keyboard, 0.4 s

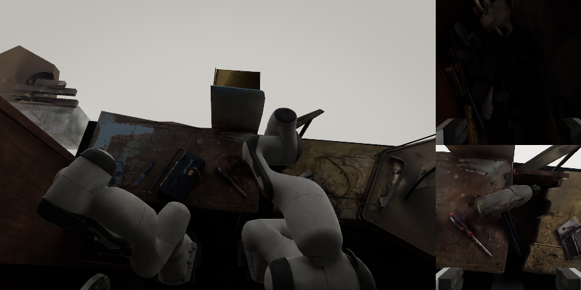R 211 935 439, 1 100 0, 100 -1 0, 78. L -478 1238 208, -3 100 -7, 47 7 88, 78. Camera 1247, 0 89 45, 100 0 0

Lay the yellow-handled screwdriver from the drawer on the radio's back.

L> d23 f21 s69 k5 q6 j1
